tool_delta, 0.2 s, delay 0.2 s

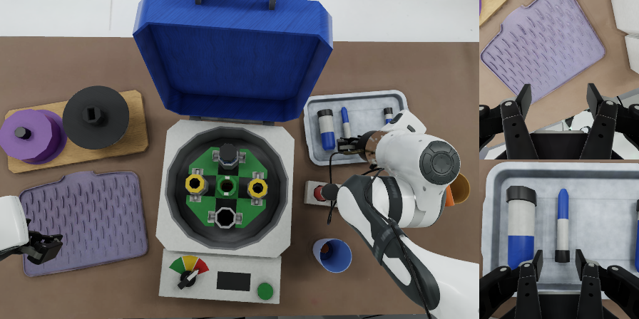R 319 809 181, -4 94 33, 99 1 11, 46. L -350 579 -44, 0 100 -1, 90 0 -44, 65. Camera 851, 2 99 16, 100 -2 0

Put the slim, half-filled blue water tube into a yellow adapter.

R495505518499500501499 L500500500
